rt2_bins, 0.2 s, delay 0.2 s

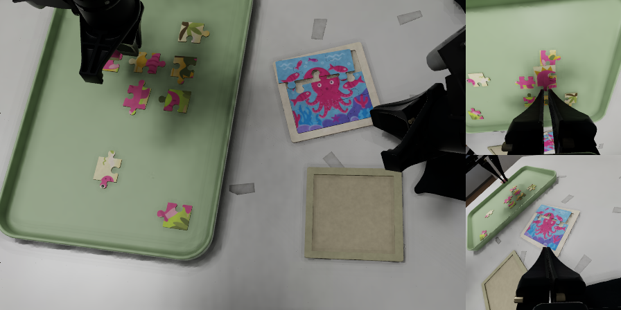R 311 -55 34, 34 74 -58, 69 -62 -38, 0. L 391 239 62, 0 0 -100, 99 -15 0, 6. Camera 1 0 709, 36 15 -92, 6 -99 -14

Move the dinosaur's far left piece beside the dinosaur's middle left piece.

0 128 128 128 128 128 128 255 135 128 117 127 129 126 249
